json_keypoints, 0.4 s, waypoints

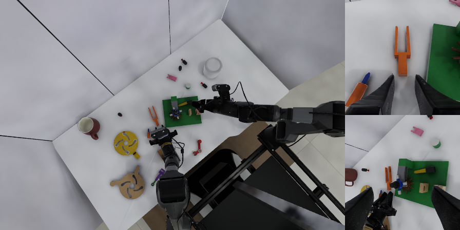R 327 -97 211, 66 26 -71, -31 -76 -57, 82. L 381 111 24, 75 -22 -63, -29 -96 0, 29. Camera 240 140 1022, 15 -12 -98, -63 -78 0
{"right": {"points": [248.4, -129.2, 296.3, 342.9, -58.6, 240.6, 311.3, -136.3, 182.3]}, "left": {"points": [291.4, 137.7, 99.3, 374.1, 87.7, 24.1, 388.1, 134.3, 24.3]}}

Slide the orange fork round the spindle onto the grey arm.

{"right": {"points": [248.3, -129.3, 296.2, 342.8, -58.5, 240.7, 311.3, -136.4, 182.2]}, "left": {"points": [308.2, 133.8, 90.5, 392.3, 84.4, 16.5, 405.6, 130.5, 16.4]}}
